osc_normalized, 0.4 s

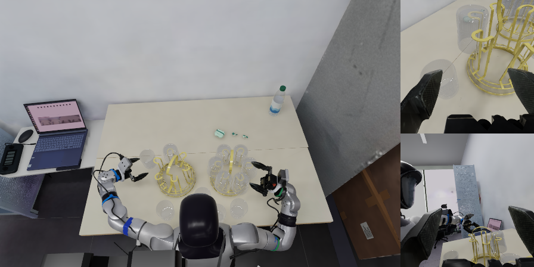R 201 -200 333, 25 82 51, 97 -24 -9, 82. L 344 267 162, 49 -77 -41, -86 -51 -5, 81. Camera -129 -6 1128, 55 -1 -83, -6 -100 -3

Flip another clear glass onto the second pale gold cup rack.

[0.000, 0.000, 0.000, 0.000, 0.000, 0.000, -1.00, -0.218, 0.032, -0.283, -0.064, -0.054, 0.012, -1.00]
